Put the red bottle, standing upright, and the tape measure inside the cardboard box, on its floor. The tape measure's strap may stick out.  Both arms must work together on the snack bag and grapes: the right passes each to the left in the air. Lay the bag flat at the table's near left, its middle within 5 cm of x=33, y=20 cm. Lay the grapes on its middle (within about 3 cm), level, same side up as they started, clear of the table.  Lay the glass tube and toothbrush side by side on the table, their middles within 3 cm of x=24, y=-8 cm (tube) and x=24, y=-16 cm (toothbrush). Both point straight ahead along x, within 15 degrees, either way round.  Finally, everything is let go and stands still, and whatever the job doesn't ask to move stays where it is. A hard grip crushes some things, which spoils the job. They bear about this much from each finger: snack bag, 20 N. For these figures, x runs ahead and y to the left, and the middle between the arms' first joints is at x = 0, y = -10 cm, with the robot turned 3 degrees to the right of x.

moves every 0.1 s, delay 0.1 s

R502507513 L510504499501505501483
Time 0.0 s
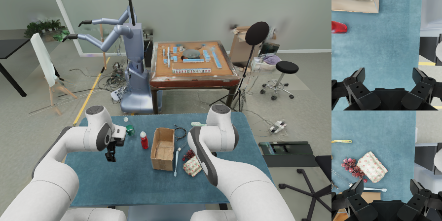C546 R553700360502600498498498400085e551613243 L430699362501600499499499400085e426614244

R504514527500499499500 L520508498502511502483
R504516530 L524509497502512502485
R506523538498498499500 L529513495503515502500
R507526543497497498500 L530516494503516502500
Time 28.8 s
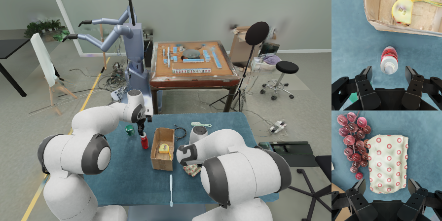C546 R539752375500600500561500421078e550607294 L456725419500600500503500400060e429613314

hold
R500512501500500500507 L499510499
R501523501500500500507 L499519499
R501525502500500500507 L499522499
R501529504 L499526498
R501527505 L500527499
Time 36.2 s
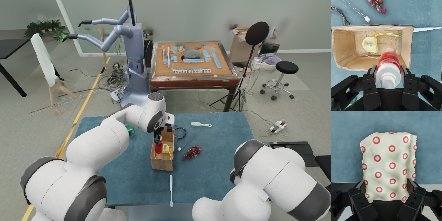C546 R618768324501600501600499507073e571609294 L485707388497600501491501400041e436606285

R509500498499496502500 L508553499
R505500501499498502500 L507551500
R504501502 L506538501
R503501502 L505533501
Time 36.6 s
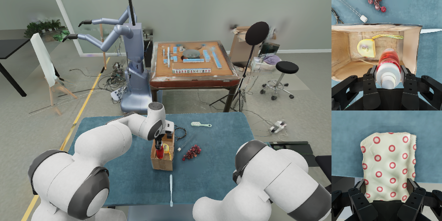C546 R621767322502600501599498512073e571609293 L486721387499600500492500400041e436607291

R503501502 L505528501
R503501502 L505526501
R503501502 L505525500
R502501501 L505523500
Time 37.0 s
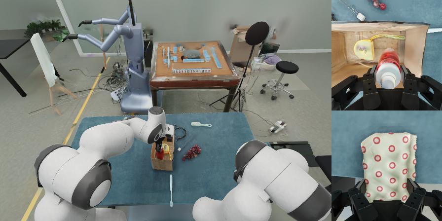C546 R621767323500600501599500512073e571610293 L486728387499600500492500400041e436608296

L505519500
L505516500
L505515500
L505515500
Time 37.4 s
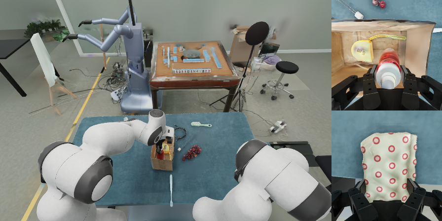C546 R622768323500600500599500512073e572610294 L486732387499600500492500400041e437608299

L504515500
L504515500
L504512500
L504510500
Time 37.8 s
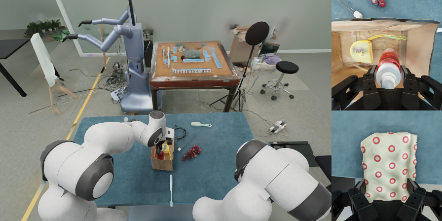C546 R622768323500600500599500512073e572610294 L486735387499600500492500400041e437609301

L504507500
L504506501
L504505501
L504505501
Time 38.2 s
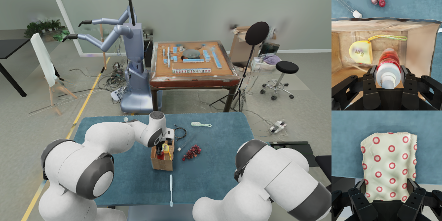C546 R622768323500600500599500512073e572610294 L486736387499600500492500400041e437609301

L503505500
L503504500
L502503500
hold
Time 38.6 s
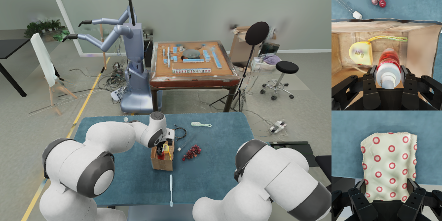C546 R622768323500600500599500512073e572610294 L487737387500600500492500400041e437609302

hold
L500498501
L499498501
L499498501
L499498501
L499498501
L499498501
L499498501
L499498501
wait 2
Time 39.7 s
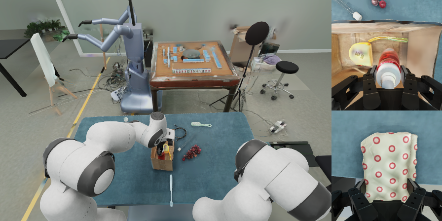C546 R621768323500600500599500512073e572610294 L487737388500600500492500400041e437609303

hold
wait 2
R500499500500501500512 L500499499499501500516
R500499500500500500512 L499499499499501500516
R500499500500500500512 L499499499499501500516
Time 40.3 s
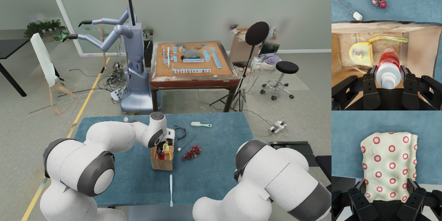C546 R621768323500600500599500512078e572610294 L487737388500600500492500400043e437609303

L499500499499501500510
R501479501 L499481498
R501459500 L499463497
R500454498503503504500 L504450501500499500500
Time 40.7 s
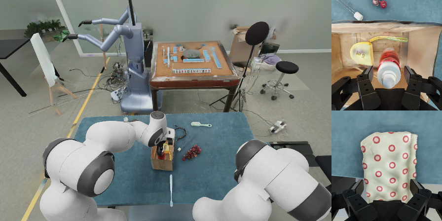C546 R621767323500600499599500512085e571609292 L487735388499600500492500400056e437609302

R501453496506506506500 L509444503500496500500
R501459494508507508500 L514447504500495499500
R501474492509508511500 L525465510499489499500
R501486491510508513500 L535482516498484500500
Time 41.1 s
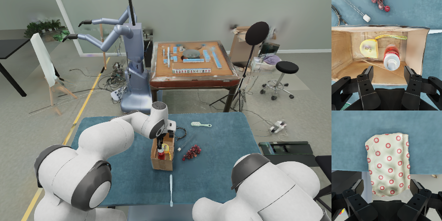C546 R622756321494600504600506505085e563606279 L488719390497600501494501400056e437608295

R503494492509508513500 L540496519497482500500
R506497492509508513500 L544506525496482501500
R507498492509508513500 L548513530495481501500
R508499492508507512500 L547515531495482501500
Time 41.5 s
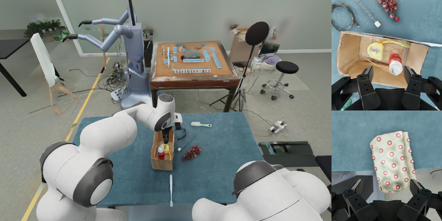C546 R621753318482597516598519495085e562606274 L496712395495600501511502401056e438609299

R510501490507508513500 L548516533495481501500
R511503488507508513500 L549515534496480502500
R512504488506507513500 L546513532497481502500
R513505487506507513500 L546513533497481503500
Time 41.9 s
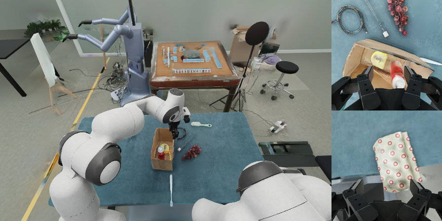C546 R621752317472592528594533488085e565607274 L507713403494600498530500404056e441614314

R513506486507508514500 L547513533497481503500
R512506486506507513500 L544513532497482503500
R512506484507507513500 L546514533497481503500
R512506482507508514500 L547515534497480504500
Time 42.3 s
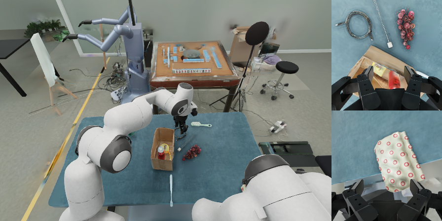C546 R622752315463584539587546482085e570608279 L518712411492600495547499412056e446623325

R512506483507508513500 L546516533498481504500
R512506482507508513500 L545526532498483504500
R512506483508508513500 L544537530499484503500
R511506484508508513500 L542544529499484503500
